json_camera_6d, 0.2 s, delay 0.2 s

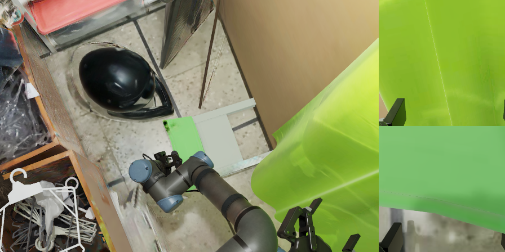R -60 172 1780, 32 9 94, 36 91 -21, 88. L 268 164 851, 61 -63 48, 72 69 -1, 88. Camera 1808, 0 -22 -98
{"right": {"position": [-0.060, 0.172, 1.780], "rotation": [0.876, -0.406, -0.258, 0.359, 0.909, -0.212], "gripper": 0.088}, "left": {"position": [0.268, 0.164, 0.851], "rotation": [0.325, -0.349, -0.879, 0.724, 0.690, -0.007], "gripper": 0.088}}

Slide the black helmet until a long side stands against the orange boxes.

{"right": {"position": [-0.073, 0.167, 1.754], "rotation": [0.877, -0.414, -0.246, 0.367, 0.905, -0.212], "gripper": 0.088}, "left": {"position": [0.268, 0.164, 0.851], "rotation": [0.325, -0.349, -0.879, 0.725, 0.689, -0.006], "gripper": 0.088}}
